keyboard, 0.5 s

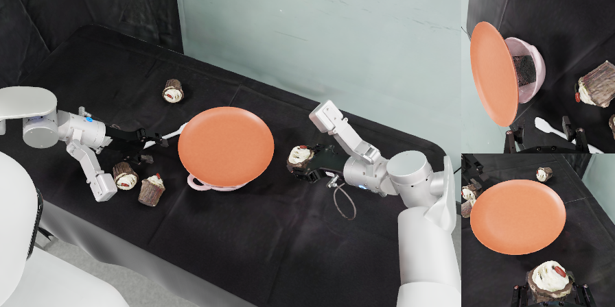R 152 696 425, -53 64 55, 68 -7 73, 50. L -178 750 484, 70 69 18, -64 72 -25, 57. Camera 871, 0 84 54, 100 0 0

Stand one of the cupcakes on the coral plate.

R> a76 r24 w43 i18 q3 j24 x12 L> a59 f17 s29 q11 j24 z14
